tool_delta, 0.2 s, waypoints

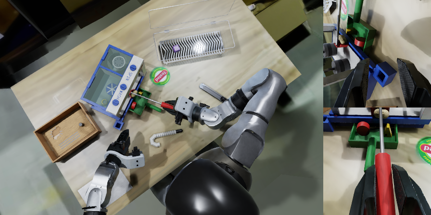R 17 788 132, -84 44 31, 35 1 94, 17. L -110 779 28, 26 65 71, -1 74 -68, 31. Camera 835, 0 99 16, 100 0 0

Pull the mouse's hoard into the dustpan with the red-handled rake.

R492490485504500499483 L500500500500500500501
